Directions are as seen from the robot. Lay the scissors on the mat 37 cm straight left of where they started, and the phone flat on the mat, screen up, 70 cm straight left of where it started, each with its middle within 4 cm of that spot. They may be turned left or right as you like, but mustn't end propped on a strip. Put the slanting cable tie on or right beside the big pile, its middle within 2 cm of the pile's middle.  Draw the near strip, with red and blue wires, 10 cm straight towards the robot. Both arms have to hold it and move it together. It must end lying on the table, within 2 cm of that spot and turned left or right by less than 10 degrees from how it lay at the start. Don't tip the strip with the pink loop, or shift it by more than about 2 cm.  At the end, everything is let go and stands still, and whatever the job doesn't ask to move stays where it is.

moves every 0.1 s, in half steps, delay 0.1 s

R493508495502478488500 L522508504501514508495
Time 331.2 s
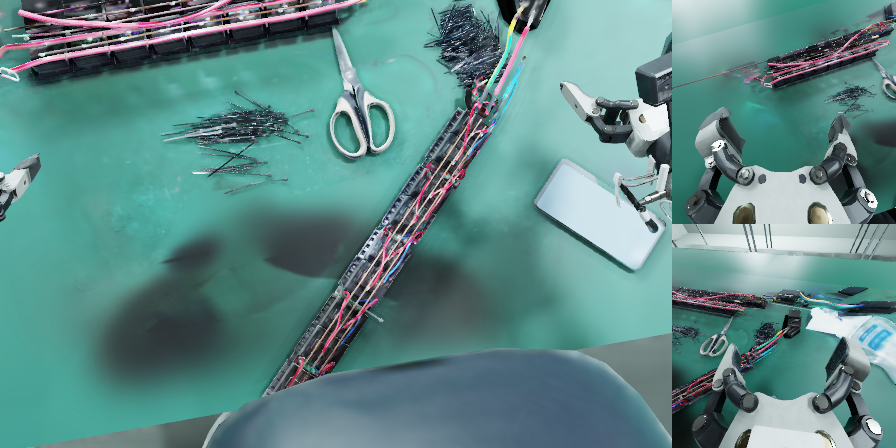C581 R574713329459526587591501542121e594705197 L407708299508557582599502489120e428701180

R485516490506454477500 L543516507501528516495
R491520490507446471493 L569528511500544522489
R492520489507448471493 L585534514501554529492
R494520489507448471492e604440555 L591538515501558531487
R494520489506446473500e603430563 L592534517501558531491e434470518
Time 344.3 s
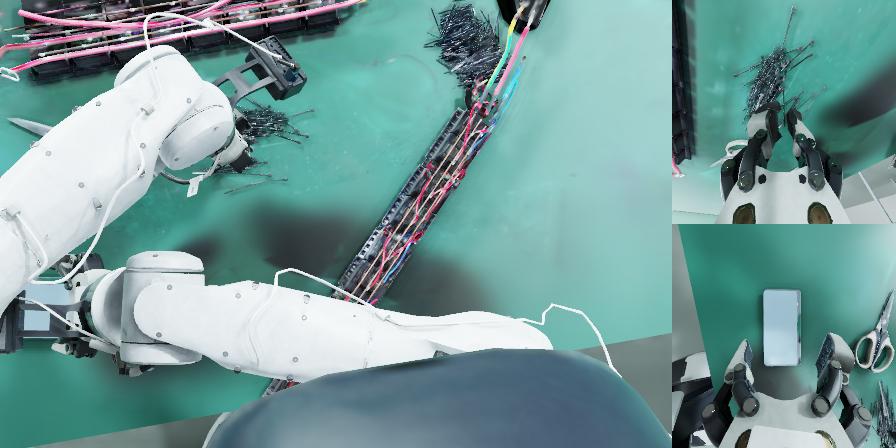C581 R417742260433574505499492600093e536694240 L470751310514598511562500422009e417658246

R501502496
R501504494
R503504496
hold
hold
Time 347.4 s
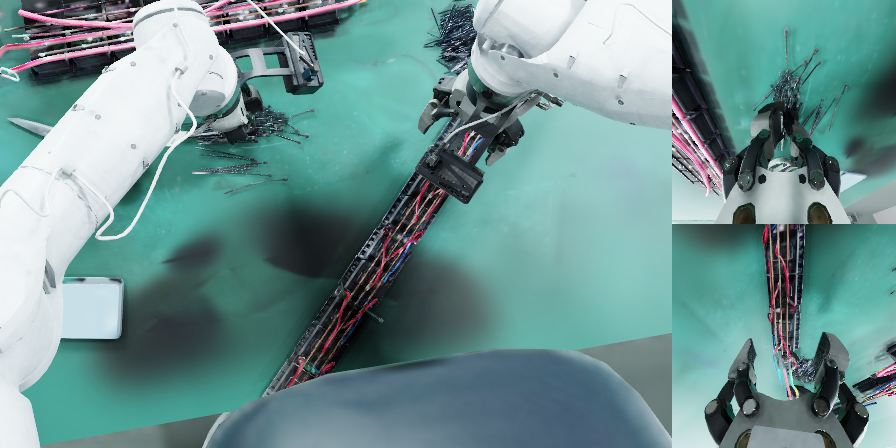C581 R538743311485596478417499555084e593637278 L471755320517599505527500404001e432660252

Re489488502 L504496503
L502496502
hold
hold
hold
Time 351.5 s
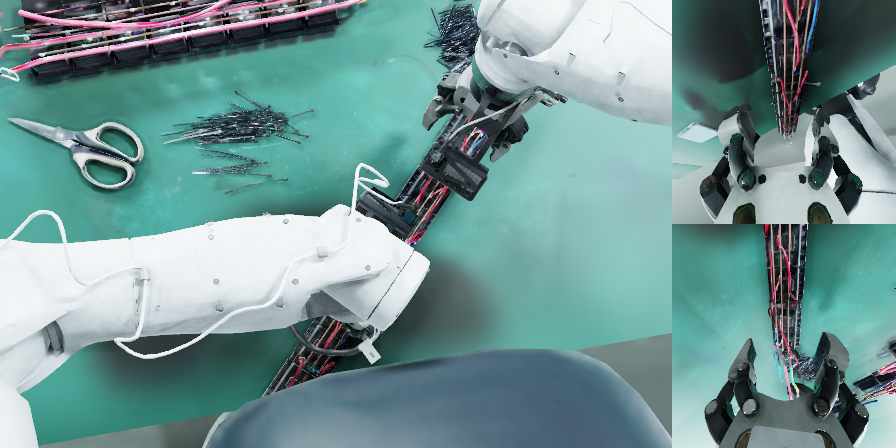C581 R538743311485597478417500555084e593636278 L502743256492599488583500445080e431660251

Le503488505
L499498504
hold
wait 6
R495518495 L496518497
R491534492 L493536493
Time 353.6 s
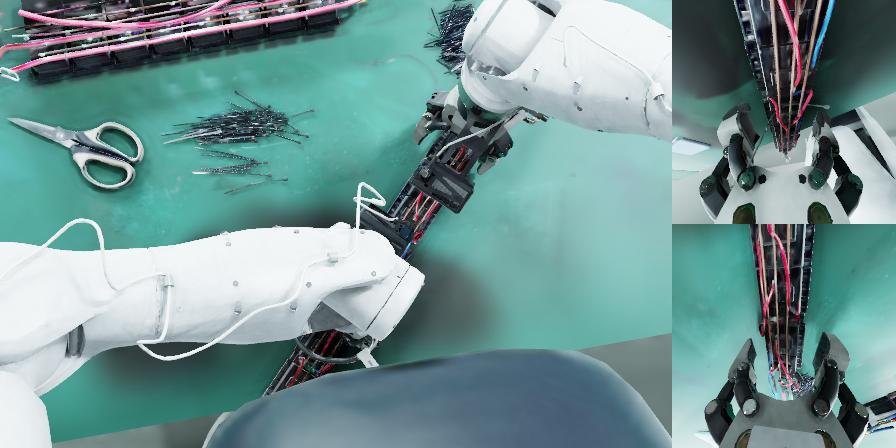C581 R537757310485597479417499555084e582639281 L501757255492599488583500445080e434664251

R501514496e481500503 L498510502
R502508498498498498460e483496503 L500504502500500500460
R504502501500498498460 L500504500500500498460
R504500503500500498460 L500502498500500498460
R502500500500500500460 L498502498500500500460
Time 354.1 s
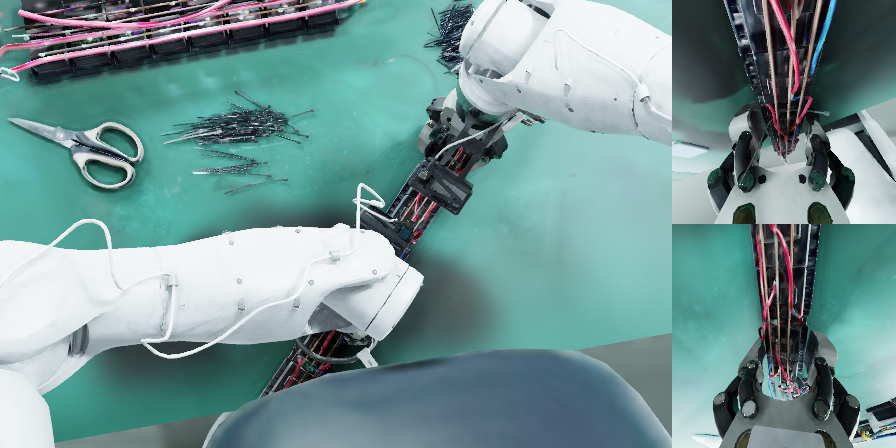C581 R537758309486597478416500554057e581639281 L501758255493599489583500445055e435664251

R502500500500500500460 L498502498500500500460
R502500500500500500460 L498502498500500500460
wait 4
R500496500 L498496498
R500490500 L498492498
R501486494 L499488492
R502486488500502500490 L500486488
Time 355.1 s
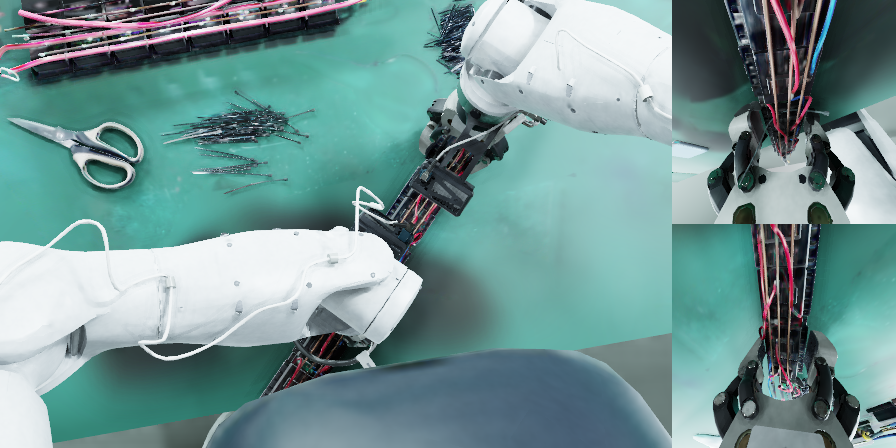C581 R537757308486596478416500554057e582637281 L501757254493599489583500445055e434664251

R506490473500504500490e511472498 L498488473500504500490
R509492459502506500490e517468497 L498492463
R510494449502506498490 L499496453500506500490
R511496443500506500490 L500498447500508500490
R510496439498506502490 L501498443498508500490
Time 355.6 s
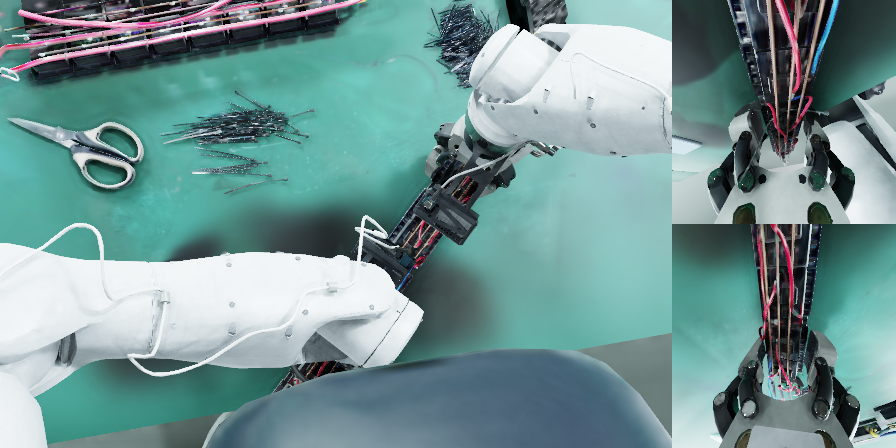C581 R539756298485597479419500558057e587633280 L501756245492599490581500442054e433664250

R510496439500506500490 L501498443498508500490
R506498448 L500500449498506500490
R505498454500504500490 L499500455498506500490
R503502470 L501504470
R501506480 L502506478
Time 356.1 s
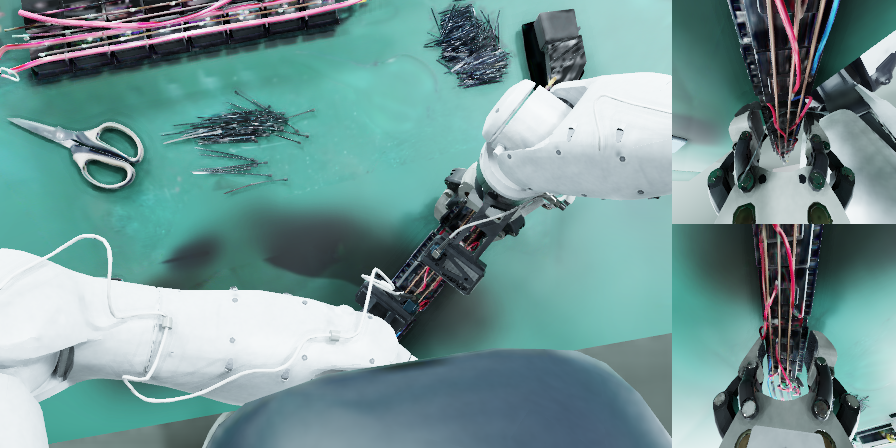C581 R542756285485597479421501561056e593631278 L501756235492599489579500438054e433665249

R499508492 L500508488
R501508494 L502508490
R500506498 L501504494
hold
R500500502500502500525 L500500498500502500527
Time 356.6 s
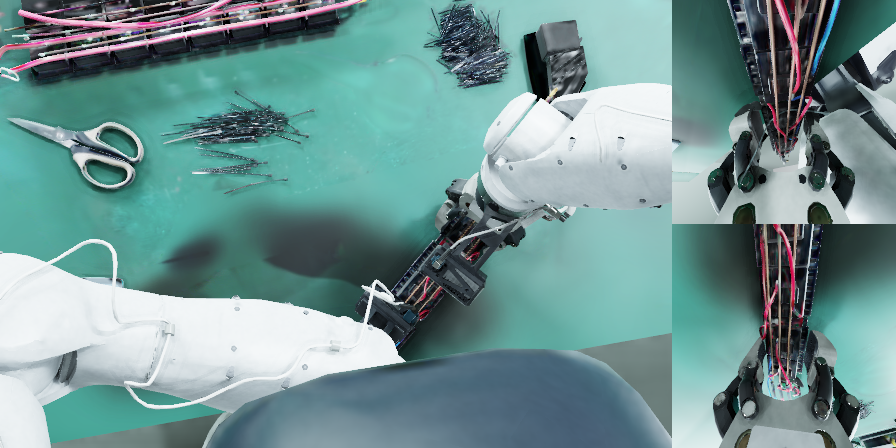C581 R542757284484597479421501561057e593632278 L501758233492599489578500438055e433667249

R500500502500502500525 L500500498500502500527
R500500502500502500521 L500500498500500500523
R498500500500500500505 L502498500500500500506
hold
hold
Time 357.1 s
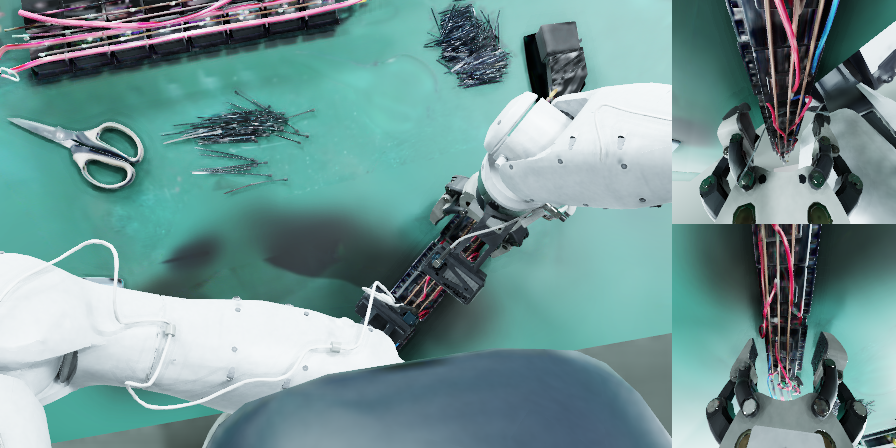C581 R541757284484597479421501562079e594629277 L501757233491599489578500438079e433665250

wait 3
R500476500 L500476502
R500454500 L500454502
R500428510 L500430512
R499416520e528450480 L498416522
R493426529e517456484 L498426534
R491442533 L496444536
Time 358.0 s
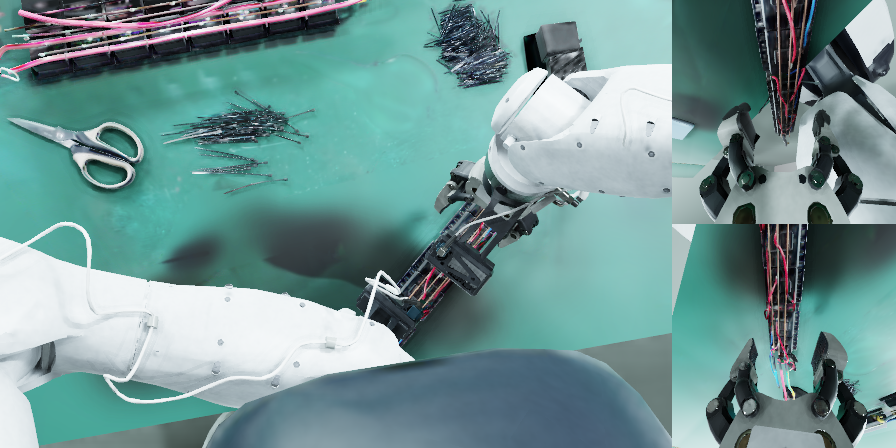C581 R541742287484597479421501562079e597623275 L500742235491599488578500437079e431659252

R497470520 L496472524
R498488510 L498490510
hold
hold
hold
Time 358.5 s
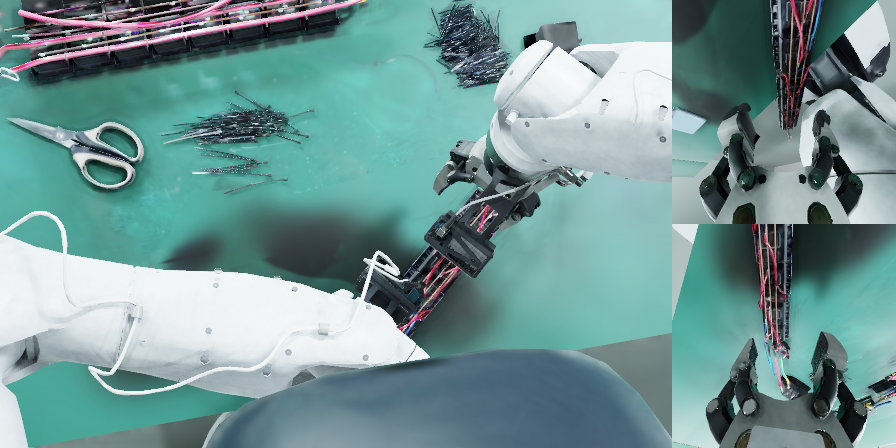C581 R540738290484597480421500562079e597620274 L500738238491599489578500437079e430655253

hold
hold
hold
hold
hold
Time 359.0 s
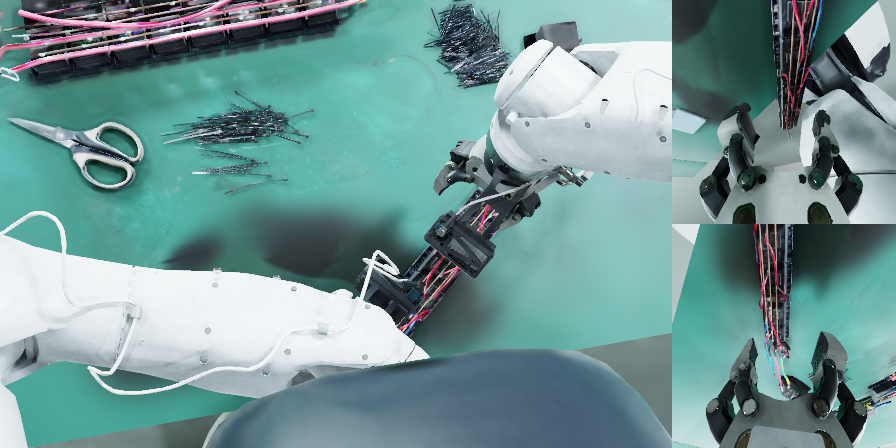C581 R540738290484597479421500562079e597620274 L500738238491599489578500438079e430655253

hold
hold
hold
hold
hold
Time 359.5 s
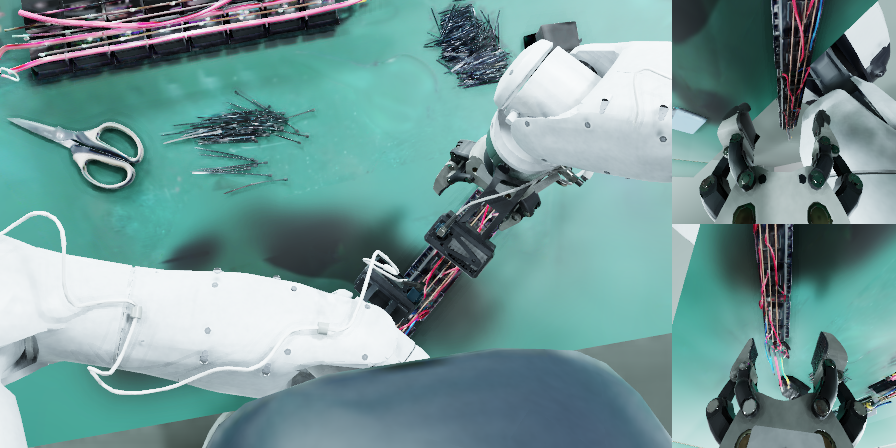C581 R540738290484597479421500562079e597620274 L500738238491599489578500438079e430655253

done
